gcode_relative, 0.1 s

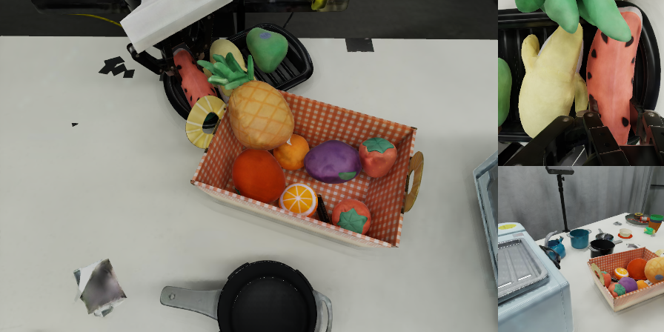R 367 8 51, 8 19 -98, 49 -86 -13, 33. Camera 797 104 555, -45 0 -89, 1 100 0

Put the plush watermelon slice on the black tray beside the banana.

G91 G1 X0.0 Y0.0 Z0.0 A0.0 B0.0 C0.0 S4.7
